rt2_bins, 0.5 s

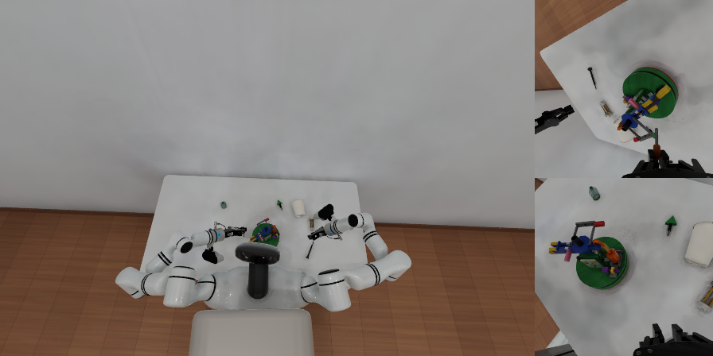R 301 -249 151, 10 44 -89, 68 -68 -26, 19. L 303 80 216, 41 -66 -64, 39 75 -53, 8. Camera -149 -22 1473, 50 0 -86, 1 -100 1

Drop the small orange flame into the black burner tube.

0 128 128 128 128 128 128 173 135 90 138 115 64 99 255
